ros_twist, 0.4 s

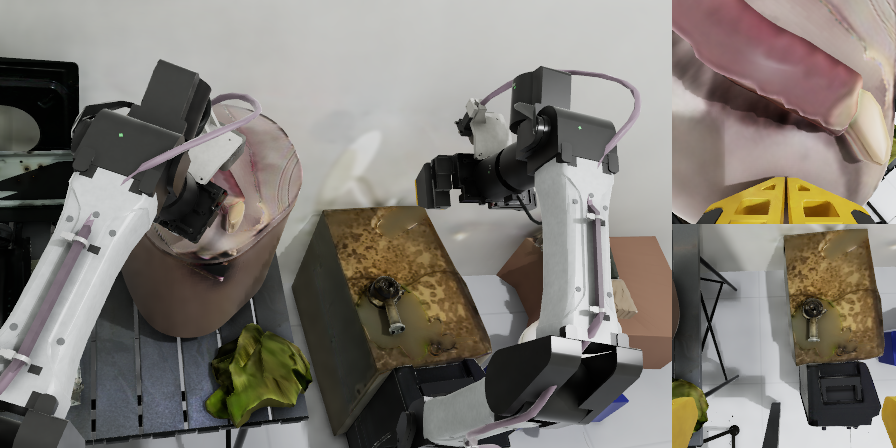R 272 -282 299, 45 -2 -89, -2 -100 1, 94. L 259 83 283, 42 -36 -83, -65 -76 1, 0. Camera -238 190 895, 57 -35 -74, -22 -94 27

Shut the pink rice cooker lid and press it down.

right_twist: {linear: {x: 0.000, y: 0.000, z: 0.000}, angular: {x: 0.00, y: 0.00, z: 0.00}}
right_gripper: {position: 0.094}
left_twist: {linear: {x: -0.001, y: -0.001, z: 0.000}, angular: {x: 0.00, y: -0.02, z: -0.01}}
left_gripper: {position: 0.000}
